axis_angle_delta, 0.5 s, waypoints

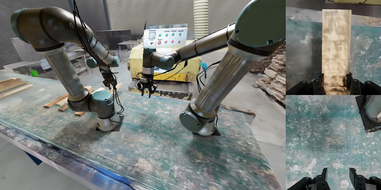R 140 52 147, 3 9 -100, 30 95 9, 50. L 320 364 95, -9 -24 -97, -27 -93 26, 49. Camera -564 -2 571, 85 9 -51, 9 -100 -4

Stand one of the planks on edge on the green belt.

right position: 10.7 11.0 6.9; rotation: 0.95 -0.32 -0.06 32.4; gripper: 5.0
left position: 5.7 -12.6 6.8; rotation: -0.96 0.28 -0.09 26.3; gripper: 0.8
